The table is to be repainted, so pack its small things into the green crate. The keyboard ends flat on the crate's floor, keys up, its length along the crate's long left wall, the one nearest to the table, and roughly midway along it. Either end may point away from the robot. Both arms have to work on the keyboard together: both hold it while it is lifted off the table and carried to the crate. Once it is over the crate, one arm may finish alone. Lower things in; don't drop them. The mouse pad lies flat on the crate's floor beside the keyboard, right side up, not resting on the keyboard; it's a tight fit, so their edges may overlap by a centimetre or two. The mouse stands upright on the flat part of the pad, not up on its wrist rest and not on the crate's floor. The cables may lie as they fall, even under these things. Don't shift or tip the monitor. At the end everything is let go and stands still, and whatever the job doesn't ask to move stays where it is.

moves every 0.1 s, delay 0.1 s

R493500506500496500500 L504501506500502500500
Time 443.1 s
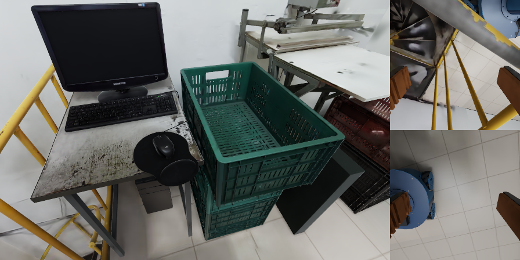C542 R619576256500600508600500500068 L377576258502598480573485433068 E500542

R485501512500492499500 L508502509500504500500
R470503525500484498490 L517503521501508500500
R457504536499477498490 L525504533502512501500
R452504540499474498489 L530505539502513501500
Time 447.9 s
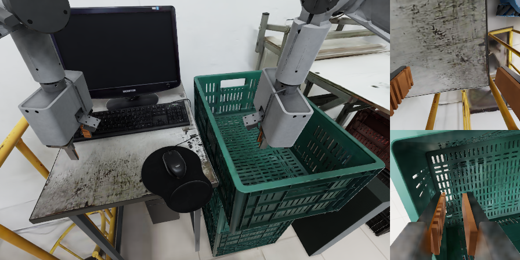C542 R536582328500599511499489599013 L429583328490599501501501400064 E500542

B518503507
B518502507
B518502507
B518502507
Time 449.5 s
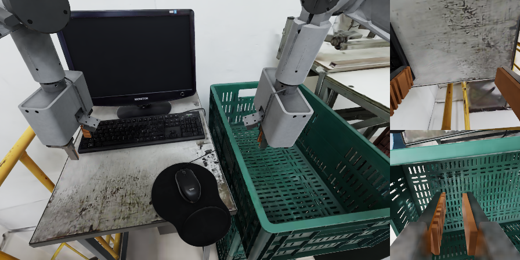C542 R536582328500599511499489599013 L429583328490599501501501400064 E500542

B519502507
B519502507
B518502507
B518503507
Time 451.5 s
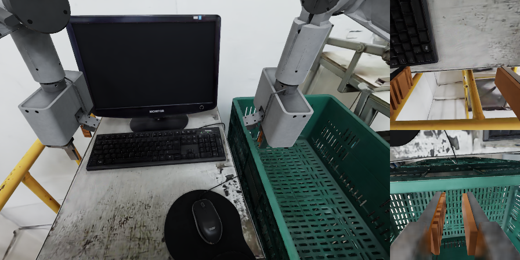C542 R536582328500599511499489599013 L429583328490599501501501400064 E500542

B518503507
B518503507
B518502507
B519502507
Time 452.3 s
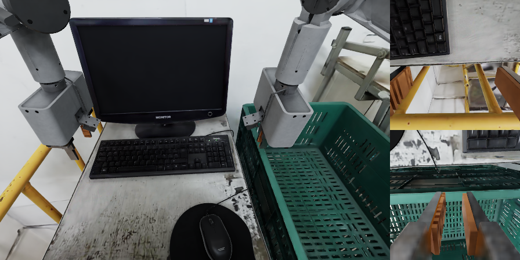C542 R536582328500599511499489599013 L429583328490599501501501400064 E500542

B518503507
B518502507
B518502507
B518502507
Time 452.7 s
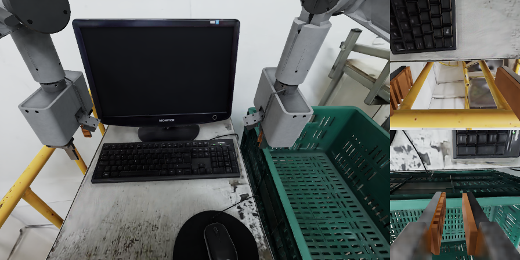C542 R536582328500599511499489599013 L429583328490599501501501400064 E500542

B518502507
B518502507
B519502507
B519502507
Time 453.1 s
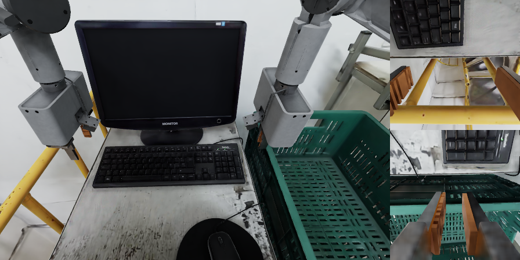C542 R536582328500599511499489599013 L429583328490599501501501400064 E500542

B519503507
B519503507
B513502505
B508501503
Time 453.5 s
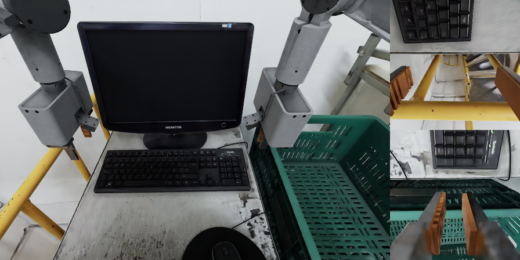C542 R536582328500599511499489599013 L429583328490599501501501400064 E500542

hold
hold
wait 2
R502508504 L497508504
R503516508 L494516508
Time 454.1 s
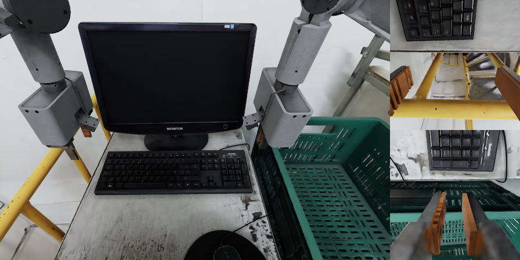C542 R536583328500599511499489599013 L429584328489599501501501400064 E500542

R505531516 L489530516
R507543523 L485542522
R507545516 L486544516
R506543508 L490543509
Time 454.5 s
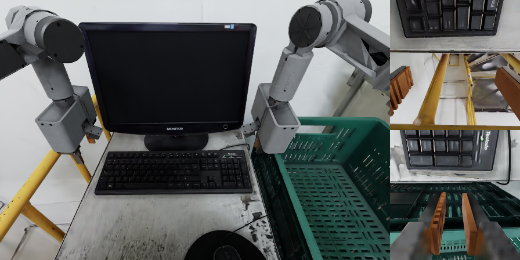C542 R539596335500599511498489599013 L424597335490599501501501400064 E500542

R507531505 L493531504
R504519501 L496518501
R502508500 L498508500
L499502500
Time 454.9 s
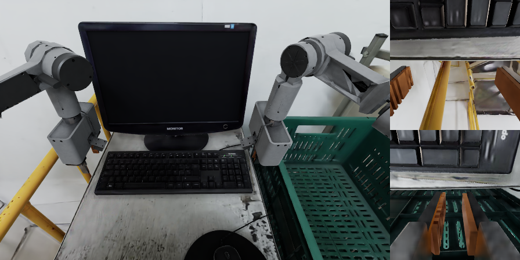C542 R541608337500599511498489599013 L422608337489599501501501400064 E500542

hold
hold
R500503500 L500503500
R500506500 L500506500
R500513501 L500513501
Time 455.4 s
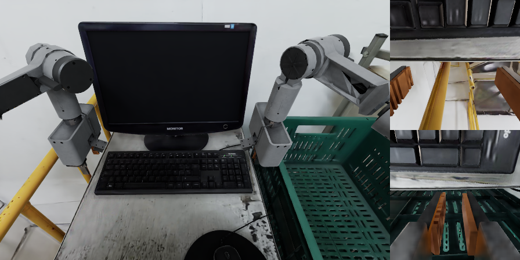C542 R541608337500599511498489599013 L421609337489599501501501400064 E500542

R501518501 L500518501
R501521501 L499521501
R501522501 L499522501
R499513500 L501513500
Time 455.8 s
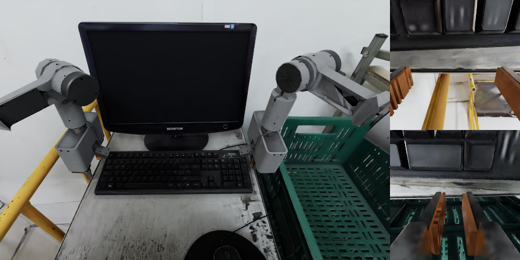C542 R541617338500599511498489599013 L421618337489599501501501400064 E500542

R497505500 L502505500
R495501500 L505501500
R493500500 L507500500
R492500500 L507500500
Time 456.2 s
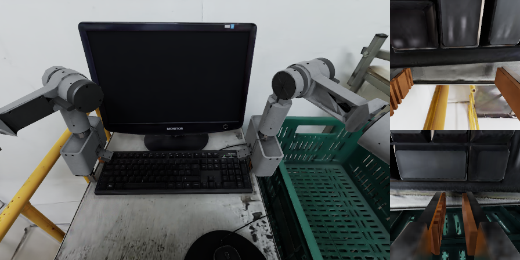C542 R540619338500599511499489599013 L423620337489599501501501400064 E500542

R491500499 L507500500
R493500499 L506500500
R494500500 L505500500
R495500500 L504500500
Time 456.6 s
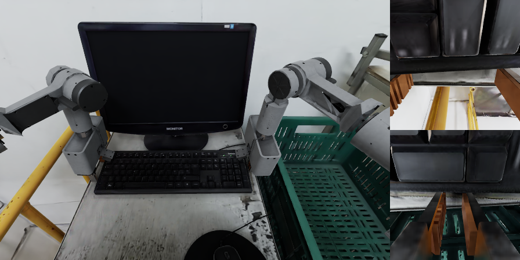C542 R540619338502599511500489599013 L423619337488599501502501400064 E500542

R495500499 L504501499
R495500499 L504501499
R495500500 L504500499
R495500500 L504500500
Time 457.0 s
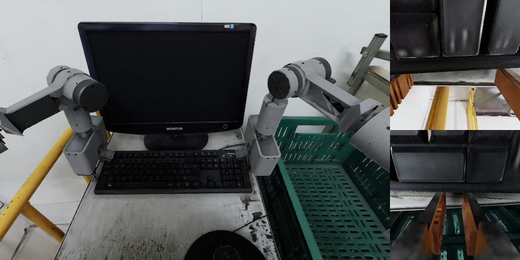C542 R540619338502599511499489599013 L423619337488599501502501400064 E500542

R495500499 L503501500
R495500499 L504501499 B501501506
R497500499 L505500500 B501501508
R497500499 L505500500 B501501509
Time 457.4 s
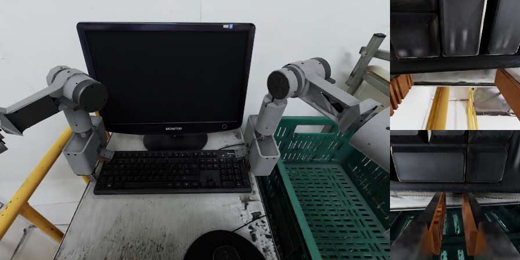C542 R539619338502599511499489599013 L422619337487599500502501400064 E500542

R497500499 L506501500 B501501510
R497499499 L506501501 B501501511
R498499499 L506501500 B501501511
R498500499 L506500500 B501501510
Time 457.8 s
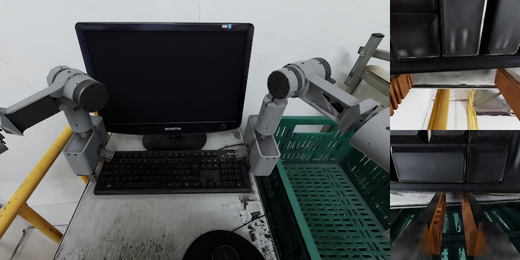C542 R539619338502599511499489599013 L423619337487599501502501400064 E500542

R497500499 L505500501 B501501509
R496500499 L505501500 B501501508
R497500499 L505501500
R496500499 L505501500
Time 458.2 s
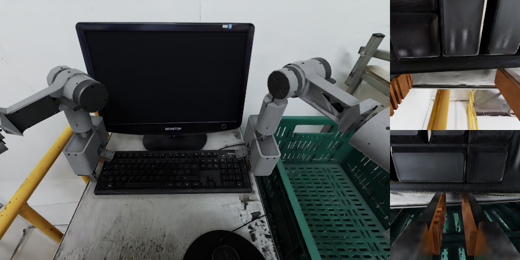C542 R540619338502599511499489599013 L423619337488599501502501400064 E500542

R496500499 L505501500 B501501505
R496500499 L504500500 B501501507
R496493499 L504494500 B501501508
R496487498 L504488499 B501501508
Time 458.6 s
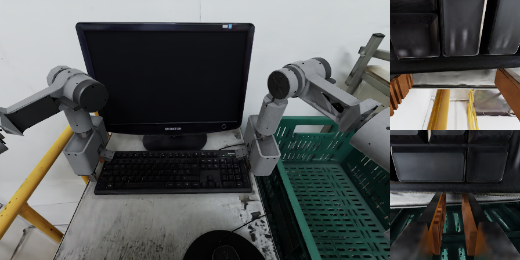C542 R540618338502599511500489599013 L423619337488599500502501400064 E500542

R497473497 L504474498 B501501507
R497461497 L504462497
R496456495 L503457496
R496456493 L502457494
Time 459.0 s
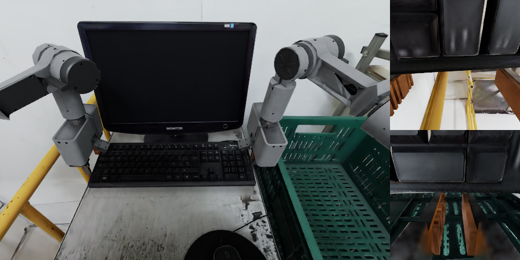C542 R540604336502599510500490599013 L423605336488599500502500400064 E500542

R497460489 L502461489
R497467484 L502467484
R498473477 L501474477
R499478472 L501479473500500500500
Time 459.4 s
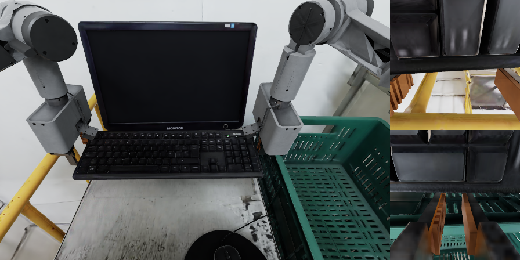C542 R539591331502599510500490599013 L422592330488599500502501400064 E500542

R500482471 L500483471
R499484471 L500485470
R498488478 L500489478500501500500
R499493487 L500494487
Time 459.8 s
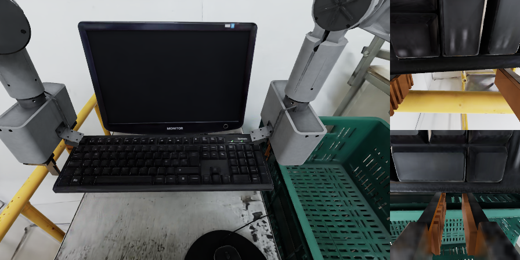C542 R539584319502599511500489599013 L422585318487599500502501400064 E500542

R498497494 L501497494
R498498498 L501499499
R498499499
hold
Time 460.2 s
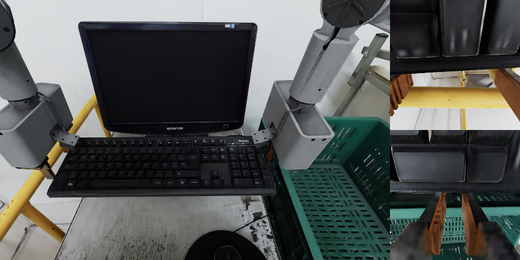C542 R539583316501599511500489599013 L422584316487599500502501400064 E500542

L502499500
hold
hold
hold
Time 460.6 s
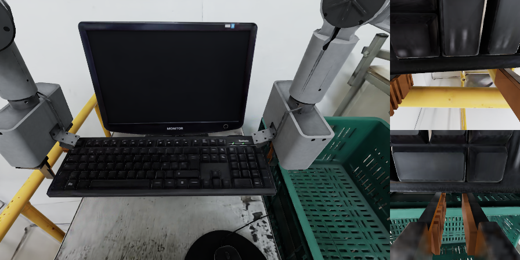C542 R539583316501599511500489599013 L422584316487599500502501400064 E500542

hold
hold
hold
hold
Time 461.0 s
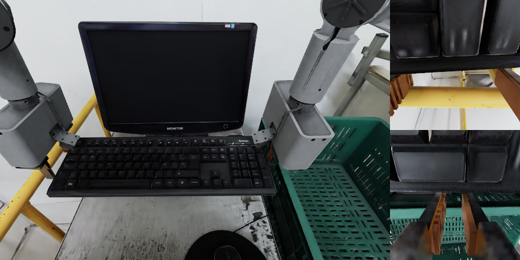C542 R539583316501599511500489599013 L422584316487599500502501400064 E500542

hold
hold
hold
hold
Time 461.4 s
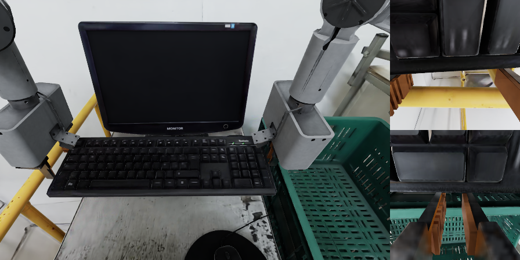C542 R539583316501599511500489599013 L422584316487599500502501400064 E500542

hold
hold
hold
hold
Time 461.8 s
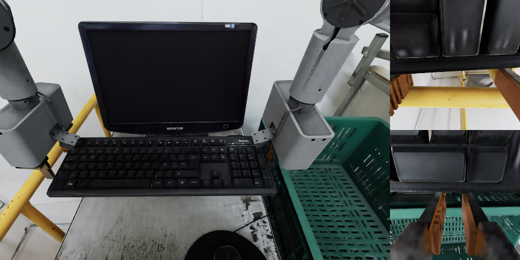C542 R539583316501599511500489599013 L422584316487599500502501400064 E500542

hold
hold
hold
hold
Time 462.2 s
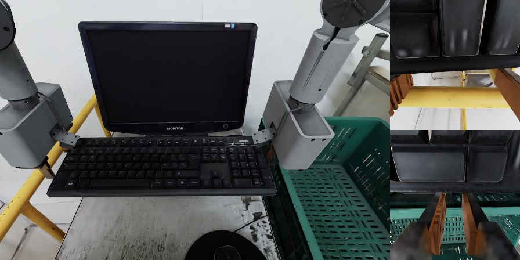C542 R539583316501599511500489599013 L422584316487599500502501400064 E500542

hold
hold
hold
hold
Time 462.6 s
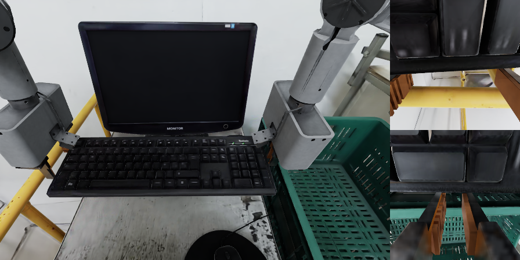C542 R539583316501599511500489599013 L422584316487599500502501400064 E500542

hold
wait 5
B501500494
B501499489
B501499484
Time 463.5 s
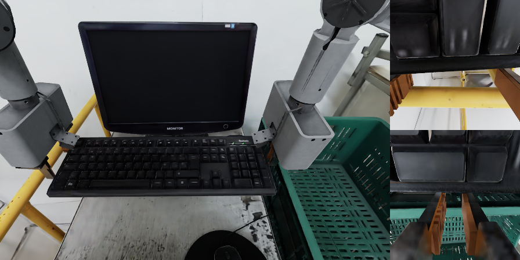C542 R539583316501599511500489599013 L422584316487599500502501400064 E500542

R498499500 B501498483
L502500500 B501498480
B501497480
L502500500 B501497480
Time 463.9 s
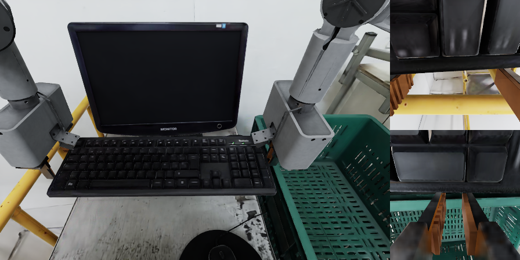C542 R539583316501599511500489599013 L422584316487599500502501400064 E500542

L502500500 B501497480
L502499500 B501497480
L502499500 B501498480
B501498480
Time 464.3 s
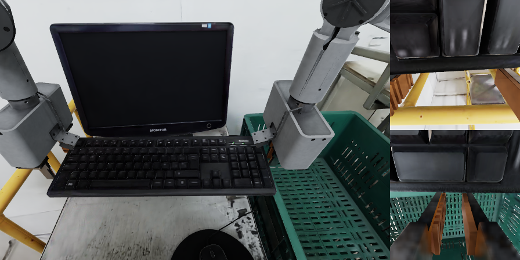C542 R539583316501599511500489599013 L422584316487599500502501400064 E500542

B501498480
B501497480
B501497480
L502500500 B502497479
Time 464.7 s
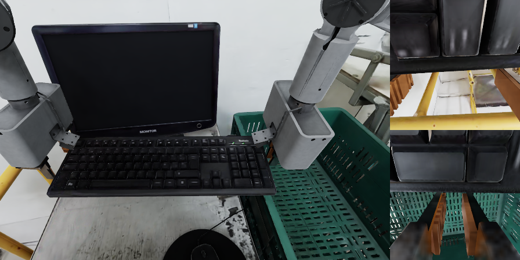C542 R539583316501599511500489599013 L422584316487599500502501400064 E500542

B502497479
L502499500 B501497480
L502499500 B501497480
B501498480
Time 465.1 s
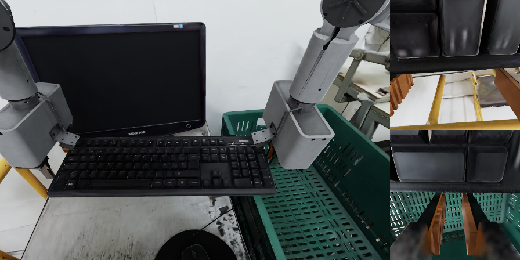C542 R539583316501599511500489599013 L422584316487599500502501400064 E500542

B501498480
B501498480
B501497480
L502500500 B501497479
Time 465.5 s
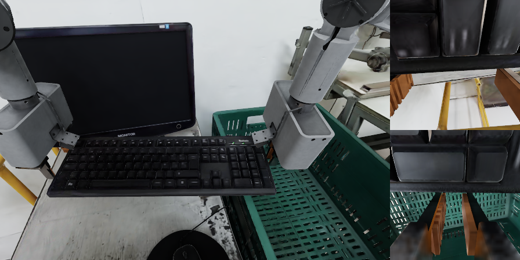C542 R539583316501599511500489599013 L422584316487599500502501400064 E500542

B502497479
L502500500 B502498479
L502500500 B502498480
L502499500 B501497480
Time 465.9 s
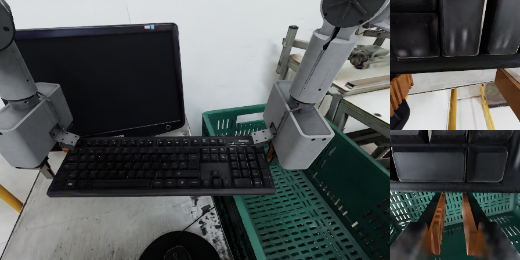C542 R539583316501599511500489599013 L422584316487599500502501400064 E500542

L502499500 B501497480
B501497480
B501497480
B501498479
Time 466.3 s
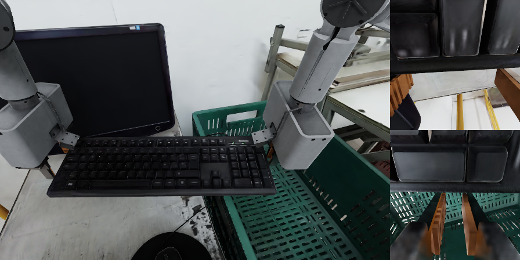C542 R539583316501599511500489599013 L422584316487599500502501400064 E500542

B501498479
B501498479
B501497480
B502497480
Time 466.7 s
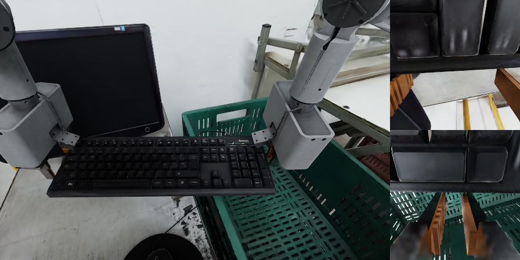C542 R539583316501599511500489599013 L422584316487599500502501400064 E500542

B502497480
B502498480
B501498480
B501498480
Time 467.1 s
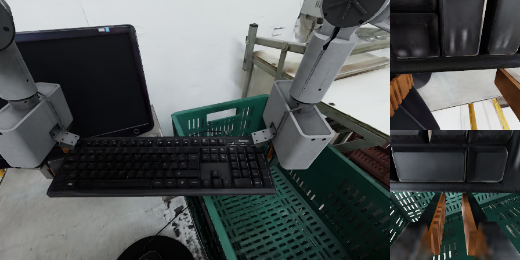C542 R539583316501599511500489599013 L422584316487599500502501400064 E500542

B501497480
B501497480
B501497479
B501498479
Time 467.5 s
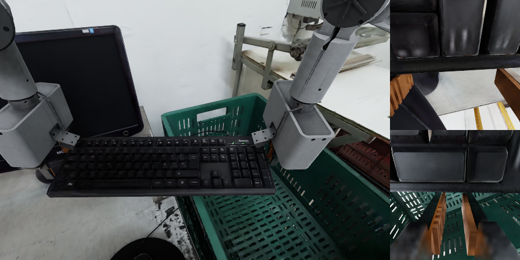C542 R539583316501599511500489599013 L422584316487599500502501400064 E500542

B502498480
B502498480
B502497480
B501497480
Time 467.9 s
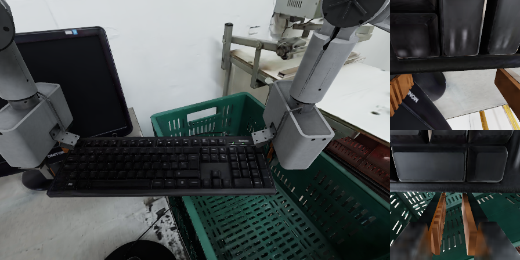C542 R539583316501599511500489599013 L422584316487599500502501400064 E500542

B501497479
B501498480
B501498480
B501498479
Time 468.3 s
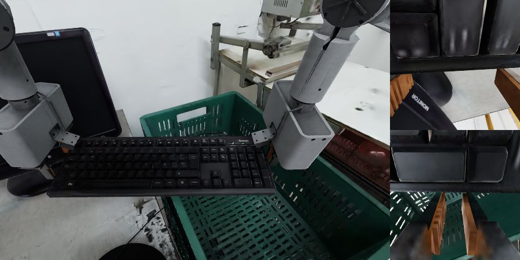C542 R539583316501599511500489599013 L422584316487599500502501400064 E500542

B501498480
B501498480
B502497479
B502497480
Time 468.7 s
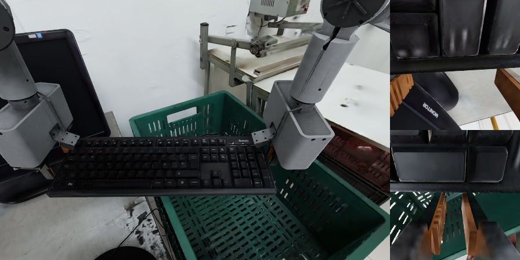C542 R539583316501599511500489599013 L422584316487599500502501400064 E500542

B502497480
B501498479
B501498479
B501498479
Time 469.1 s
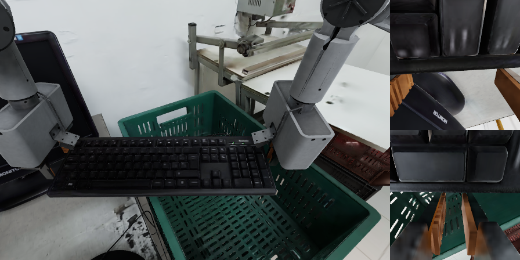C542 R539583316501599511500489599013 L422584316487599500502501400064 E500542

B501498480
B501498480
B501497480
B501497480
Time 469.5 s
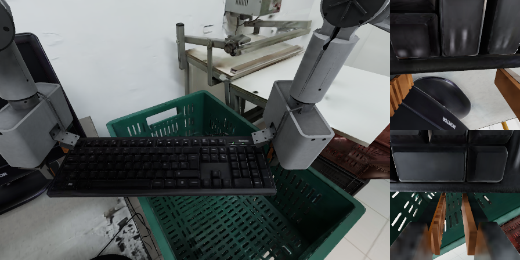C542 R539583316501599511500489599013 L422584316487599500502501400064 E500542

B501497480
B501498479
B501498480
B501498480
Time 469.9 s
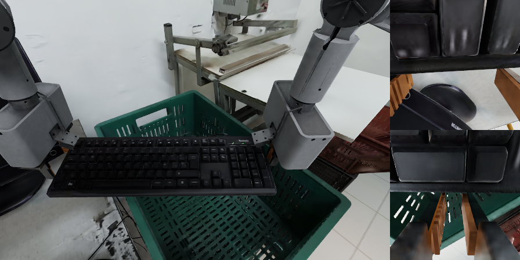C542 R539583316501599511500489599013 L422584316487599500502501400064 E500542

B501497480
B501497480
L502500500 B501497480
B501498479
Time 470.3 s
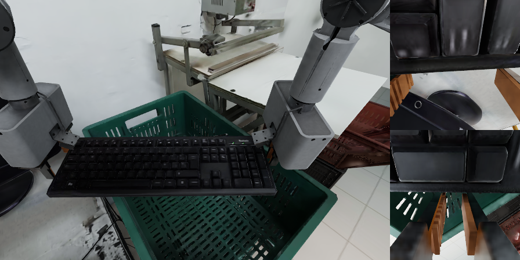C542 R539583316501599511500489599013 L422584316487599500502501400064 E500542

B501498479
B501498479
L502500500 B501497480
L502500500 B501497480
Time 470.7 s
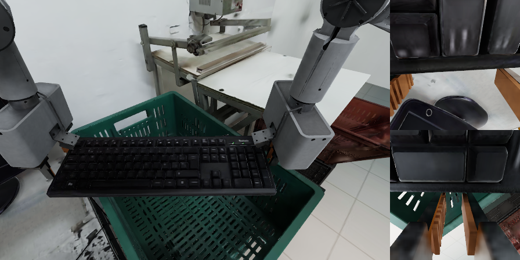C542 R539583316501599511500489599013 L422584316487599500502501400064 E500542

B501497480
L502499500 B501498480
L502499500 B501498480
B501498480
